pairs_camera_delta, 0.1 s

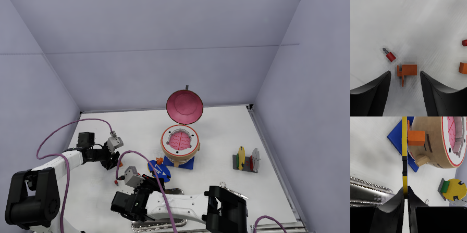R -62 269 744, 10 -33 94, 59 -74 -33, 5. L -298 218 906, 58 13 80, 59 60 -53, 49. Camera 878, -2 -65 -76

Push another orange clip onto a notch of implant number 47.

R: grip=-5 | L: position x=+2 y=+16 z=+20 rotation rx=+0.6 ry=+0.0 rz=+0.0 grip=+1
